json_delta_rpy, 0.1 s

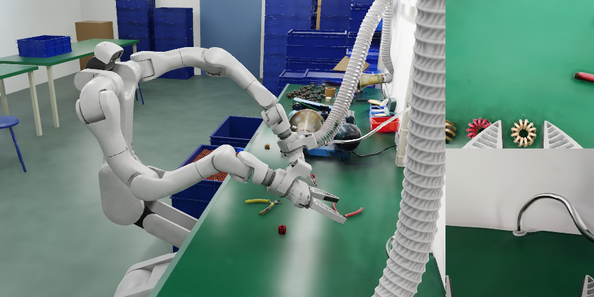R 518 -219 134, 91 3 -42, 2 -100 -2, 119. L 477 163 43, 50 0 -87, 0 -100 0, 36. Base. Camera 279 -1521 805, -10 93 -34, 99 10 0

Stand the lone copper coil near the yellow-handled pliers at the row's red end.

{"left": {"position": {"x": -10.8, "y": 5.4, "z": 11.9}, "grip": 0.31}}
